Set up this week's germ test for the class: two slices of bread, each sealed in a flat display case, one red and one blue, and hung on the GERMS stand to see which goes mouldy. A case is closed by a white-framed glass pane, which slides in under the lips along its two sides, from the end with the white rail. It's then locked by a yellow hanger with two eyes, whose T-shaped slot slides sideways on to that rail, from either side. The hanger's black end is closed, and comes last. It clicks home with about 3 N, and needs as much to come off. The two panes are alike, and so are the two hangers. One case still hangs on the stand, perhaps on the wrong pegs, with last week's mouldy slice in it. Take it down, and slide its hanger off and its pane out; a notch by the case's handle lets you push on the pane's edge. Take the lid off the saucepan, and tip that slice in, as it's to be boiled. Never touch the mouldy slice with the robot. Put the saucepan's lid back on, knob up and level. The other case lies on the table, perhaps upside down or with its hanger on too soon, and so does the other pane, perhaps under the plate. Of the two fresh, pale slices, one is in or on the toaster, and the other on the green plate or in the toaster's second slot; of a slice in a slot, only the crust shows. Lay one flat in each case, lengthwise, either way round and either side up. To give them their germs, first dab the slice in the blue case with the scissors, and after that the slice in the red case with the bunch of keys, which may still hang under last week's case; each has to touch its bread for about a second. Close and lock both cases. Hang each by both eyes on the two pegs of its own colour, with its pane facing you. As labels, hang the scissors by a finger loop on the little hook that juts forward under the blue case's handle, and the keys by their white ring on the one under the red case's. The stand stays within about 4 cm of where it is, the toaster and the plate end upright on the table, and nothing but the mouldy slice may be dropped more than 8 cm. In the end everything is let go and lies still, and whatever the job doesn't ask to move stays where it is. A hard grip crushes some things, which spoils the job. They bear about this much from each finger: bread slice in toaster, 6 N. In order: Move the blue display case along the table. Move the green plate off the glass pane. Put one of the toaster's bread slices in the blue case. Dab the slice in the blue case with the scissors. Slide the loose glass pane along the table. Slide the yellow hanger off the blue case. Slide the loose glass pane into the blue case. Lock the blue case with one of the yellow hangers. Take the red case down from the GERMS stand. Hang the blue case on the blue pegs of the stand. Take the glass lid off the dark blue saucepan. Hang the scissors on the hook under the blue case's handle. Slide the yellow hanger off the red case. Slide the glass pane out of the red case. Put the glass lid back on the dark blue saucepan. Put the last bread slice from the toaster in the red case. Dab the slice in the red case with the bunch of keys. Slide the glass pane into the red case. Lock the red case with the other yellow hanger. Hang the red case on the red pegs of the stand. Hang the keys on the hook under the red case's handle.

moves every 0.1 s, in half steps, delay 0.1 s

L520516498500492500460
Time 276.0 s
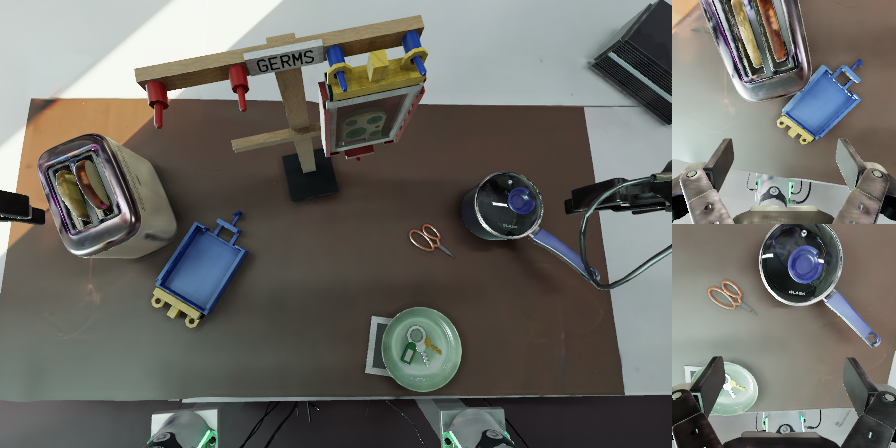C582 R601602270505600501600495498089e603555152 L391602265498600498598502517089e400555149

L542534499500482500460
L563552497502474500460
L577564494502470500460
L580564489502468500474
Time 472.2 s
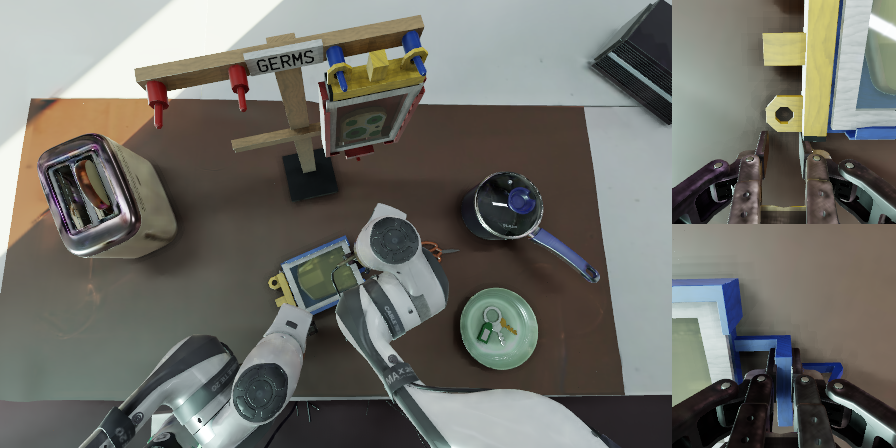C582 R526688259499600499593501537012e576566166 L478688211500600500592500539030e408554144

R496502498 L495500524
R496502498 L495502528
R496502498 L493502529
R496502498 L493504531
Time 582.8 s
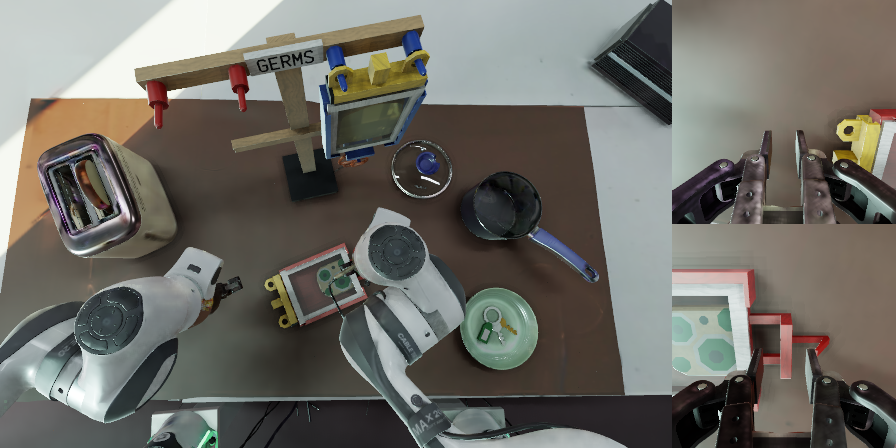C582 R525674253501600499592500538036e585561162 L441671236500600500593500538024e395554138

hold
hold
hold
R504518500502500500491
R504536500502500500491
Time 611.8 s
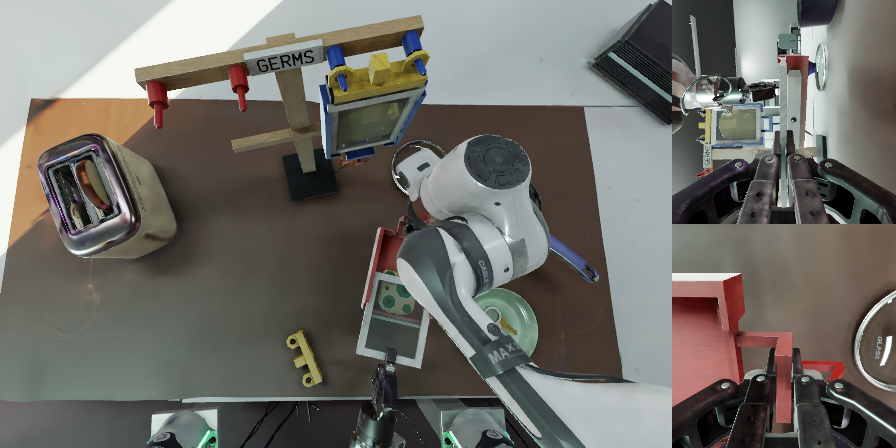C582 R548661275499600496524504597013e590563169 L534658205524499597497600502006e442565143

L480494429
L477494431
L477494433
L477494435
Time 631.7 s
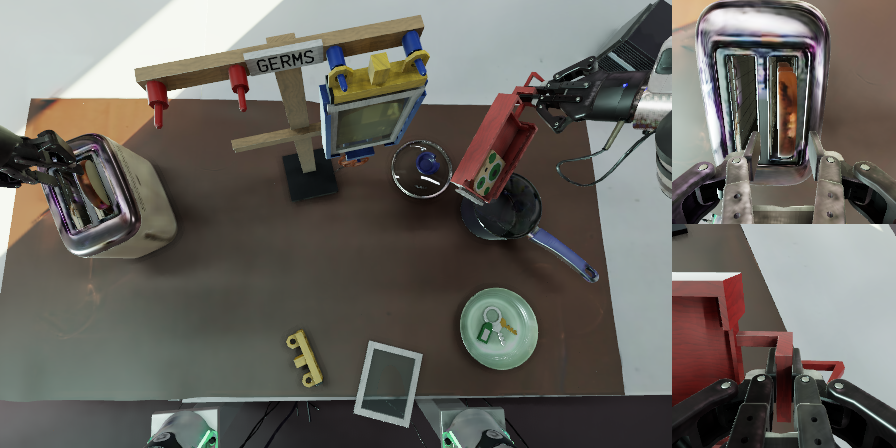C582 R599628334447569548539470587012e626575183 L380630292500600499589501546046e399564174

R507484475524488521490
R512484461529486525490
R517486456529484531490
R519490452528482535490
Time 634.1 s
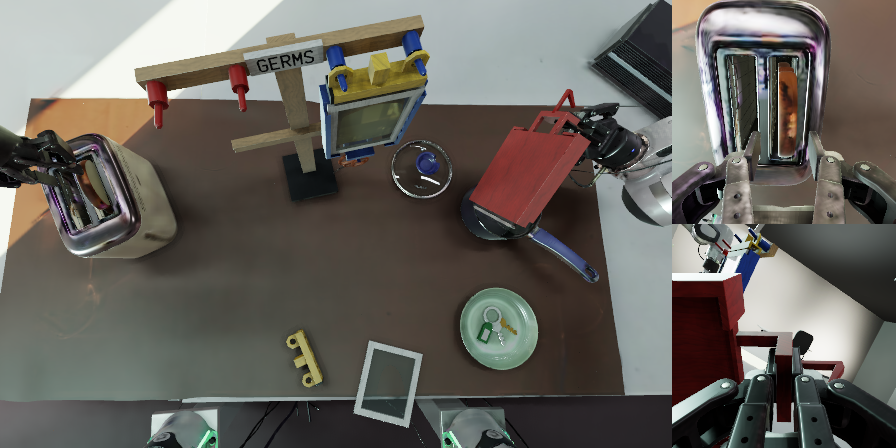C582 R615625320408468524537456582012e659616188 L380630292499600499589501546046e399564174

R504478496503494508490
R503474492504494504490
R495460493498498496490
R487452495493502489490
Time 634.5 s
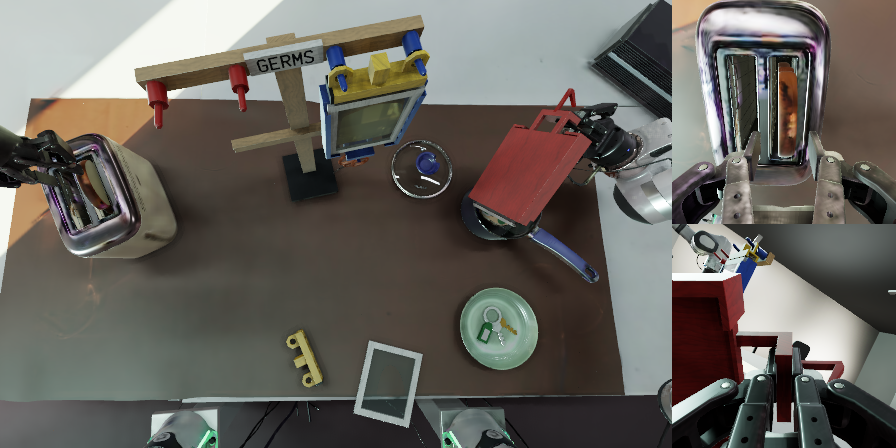C582 R616625321410464523538456581012e659620190 L380630292499600499589501546046e399564174

R478444498484508476490
R470438499478514463490
R463438492473516455490
R459446487469518450490
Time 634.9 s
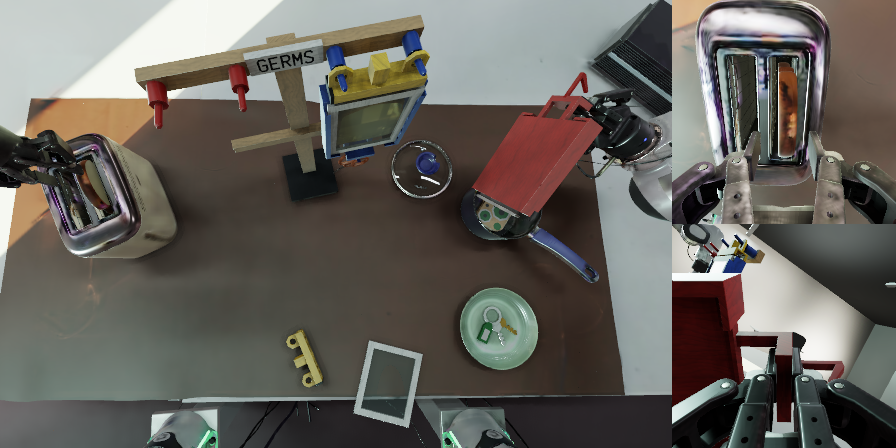C582 R614617324409471528539454580012e658612188 L380630292499600499589501546046e399564174

R459464486467520450490
R461482486467522450490
R463496488467522450490
R469506489467524450490
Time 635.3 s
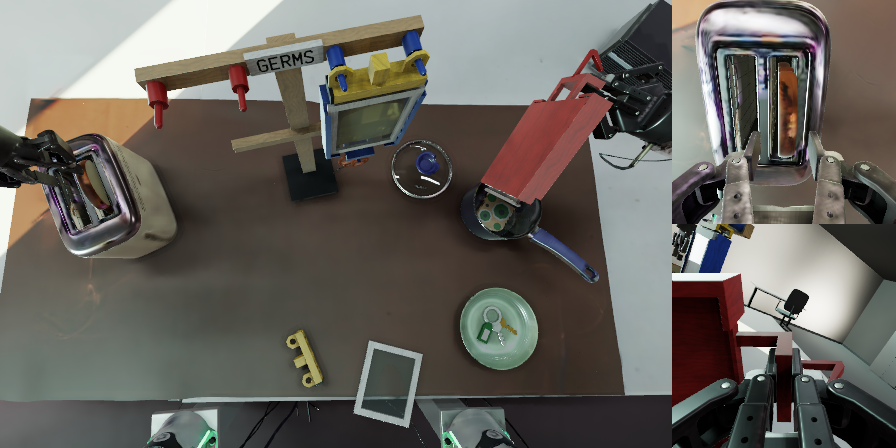C582 R609606327408494539538454580012e653594182 L380630292499600499589501546046e399564174

R473510489467524450490
R477512489467524448490
R481514492469522452490
R485514492473520457490
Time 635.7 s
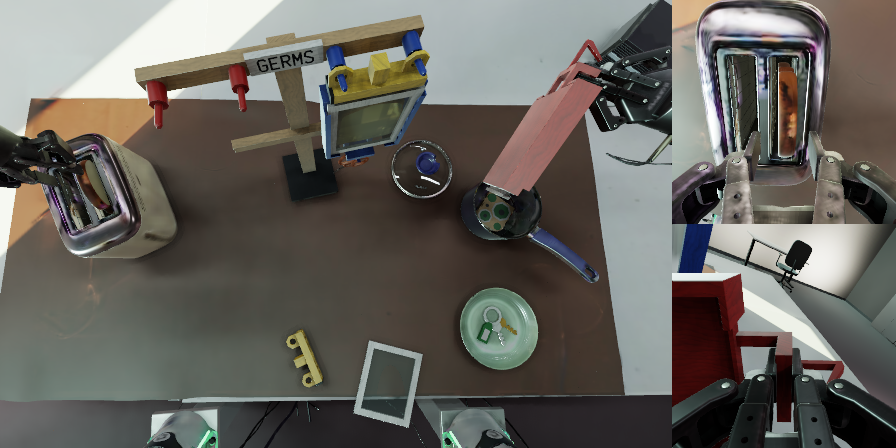C582 R604603328414516548538456582012e645581178 L380630292499600499589501546046e399564174

R495518489479516468490
R505524489484510478490
R514530485488508485490
R517532488489506489490
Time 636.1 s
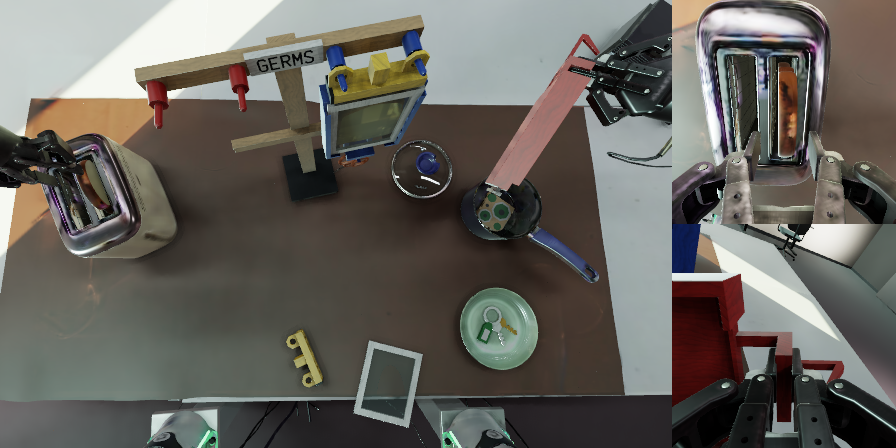C582 R600601328419528551537456582012e638575176 L380630292499600499589501546046e399564174

R515530488489506489490
R511526487489506489490
R507518489491504491490
R505510489495502493490
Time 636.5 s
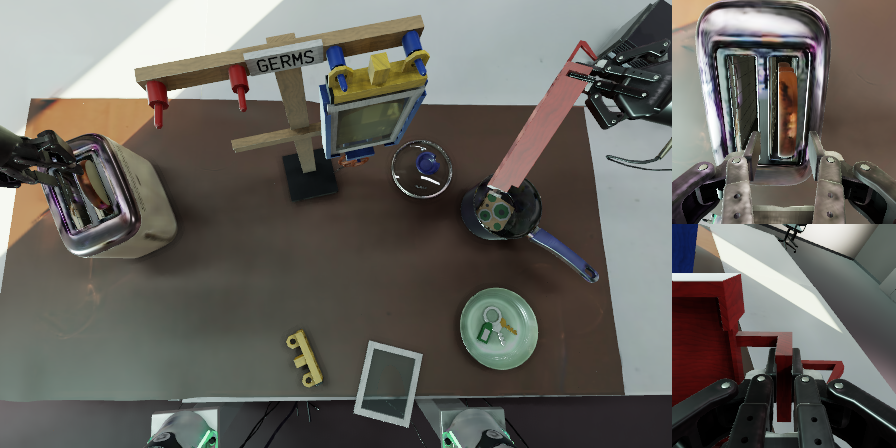C582 R602604328421532552537458583012e638575175 L380630292499600499589501546046e399564174

R503502490
R503500492
R502500496
hold
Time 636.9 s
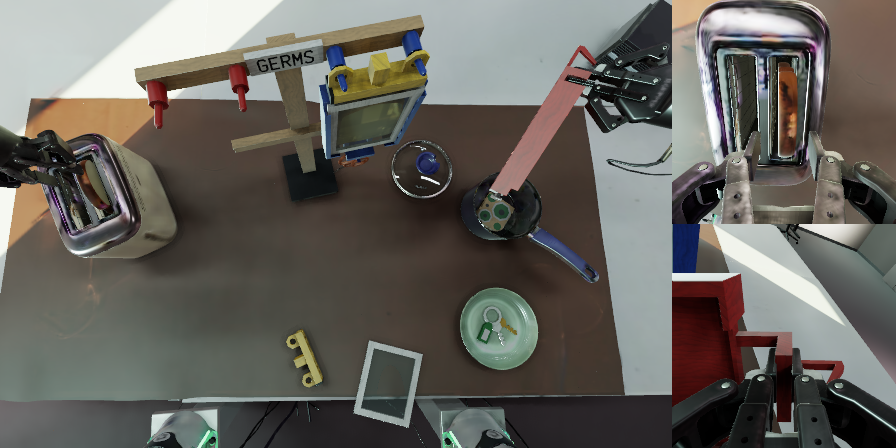C582 R602605327422535552537459583012e637573174 L380630292499600499589501546046e399564174

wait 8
R496502502500500502490e500502502
R484510500494498501490e495502506
R466524496488498501490e489500507
R443542490480496498490e481498512
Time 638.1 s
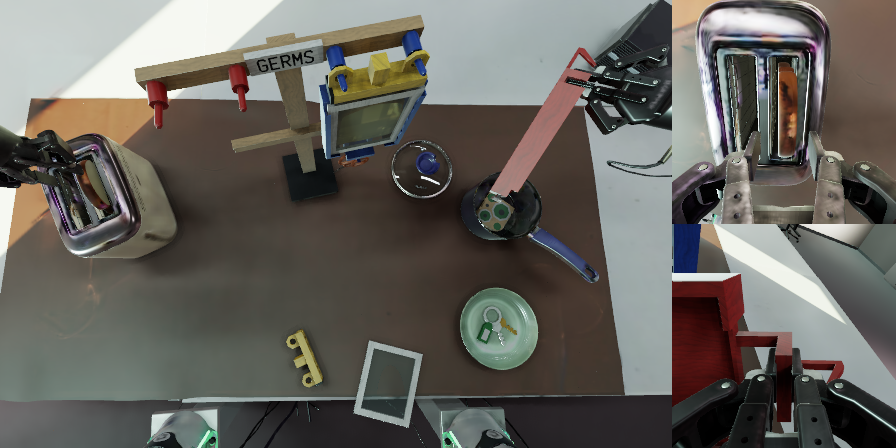C582 R602605326422536551537460584012e636573174 L380630292499600499589501546046e399564174

R423562484472496495490e470494515
R408576476464496494490e460492516
R397588467457498489490e450488515
R392596456453500487490e440482512
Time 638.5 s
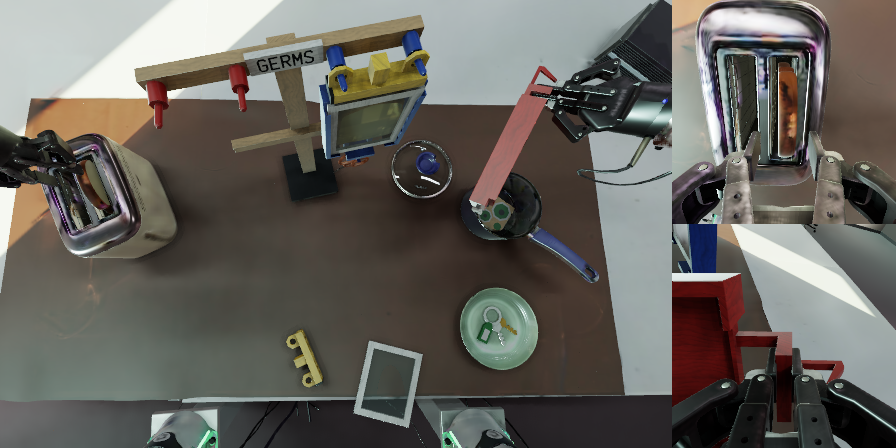C582 R590614324421543543534472590012e634573176 L380630292499600499589501546046e399564174

R389598444450502482490e431476507
R391600432446504478490e426472500
R394600420445506474490e420470493
R399600411445510470490e419468487
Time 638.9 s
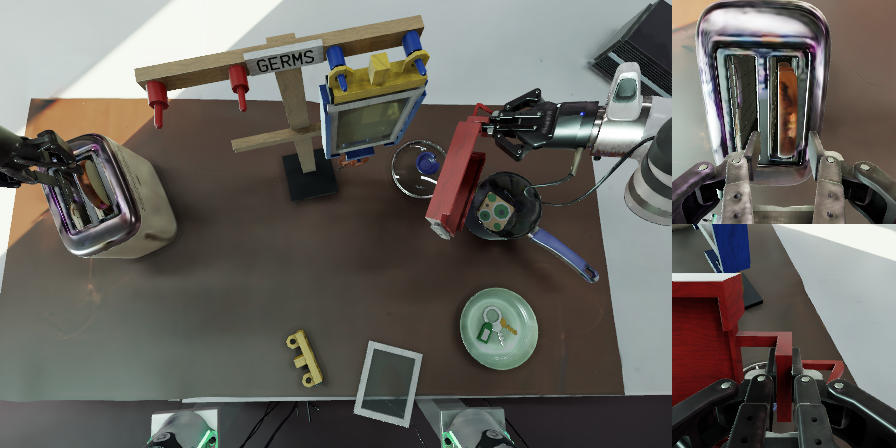C582 R572630317424558529532495595012e626572179 L380630292499600499589501546046e399564174

R406596401445512468490e418466481
R415592392445516466490e418466475
R428586388450518462490e419466469
R438578385452522461490e422466463
